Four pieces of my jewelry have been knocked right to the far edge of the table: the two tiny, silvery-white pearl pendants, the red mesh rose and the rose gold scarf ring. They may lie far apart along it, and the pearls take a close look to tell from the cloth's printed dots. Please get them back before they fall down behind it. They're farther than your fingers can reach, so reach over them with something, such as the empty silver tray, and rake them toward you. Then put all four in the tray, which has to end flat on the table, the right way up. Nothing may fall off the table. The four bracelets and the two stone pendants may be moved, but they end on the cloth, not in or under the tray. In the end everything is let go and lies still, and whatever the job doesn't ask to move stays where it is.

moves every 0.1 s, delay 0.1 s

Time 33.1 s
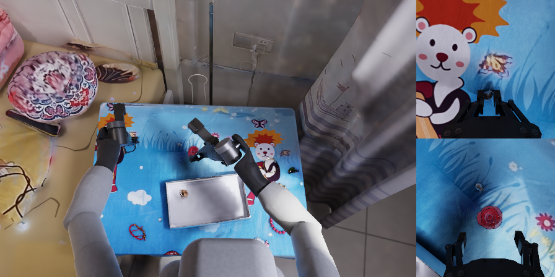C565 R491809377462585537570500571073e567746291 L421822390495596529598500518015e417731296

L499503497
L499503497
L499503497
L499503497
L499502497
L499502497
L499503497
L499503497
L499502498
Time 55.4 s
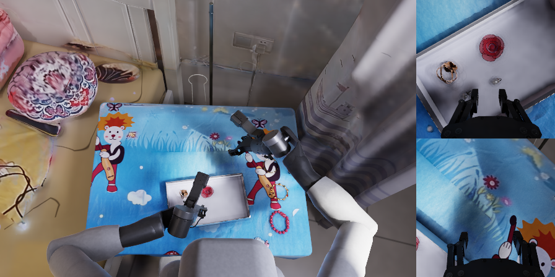C565 R530797378462585537570500571070e600732289 L489807323516590540593500463031e403741272

R515490492e517488494 L453475518
R511493494e513488496 L462482515
R509494498 L474487510
R503497498 L490494502e493495493
R502498499 L497497501e498501495
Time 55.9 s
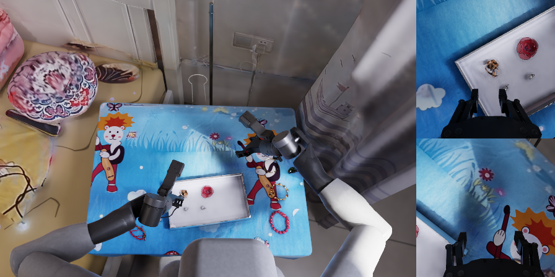C565 R535793375462585537570500571072e606728286 L471798329516590541593501463031e389728267

L501501497
L501501497
L501501497
L501500498
hold
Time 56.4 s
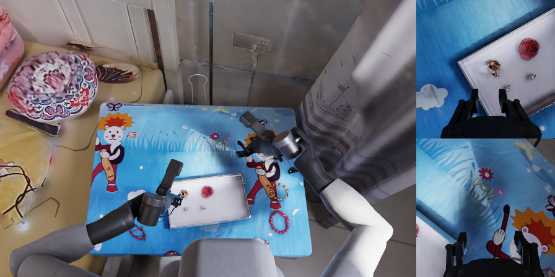C565 R536793375462585537570500571072e607728286 L470797329516590541593500463031e389728266

hold
hold
hold
hold
hold
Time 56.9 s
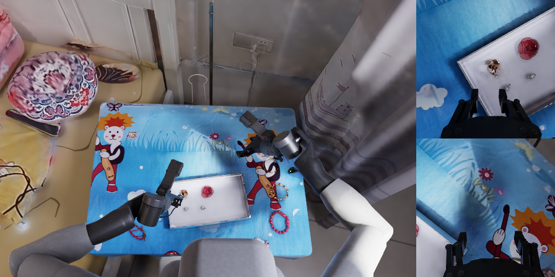C565 R536793375462585537570500571072e607728286 L470797329516590541593500463031e389728266

hold
hold
hold
hold
hold
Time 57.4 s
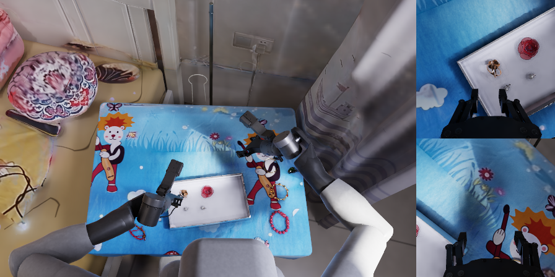C565 R536793375462585537570500571072e607728286 L470797329516590541593500463031e389728266

hold
hold
hold
hold
hold
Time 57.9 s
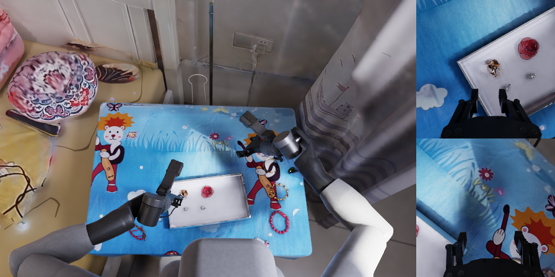C565 R536793375462585537570500571072e607728286 L470797329516590541593500463031e389728266

done
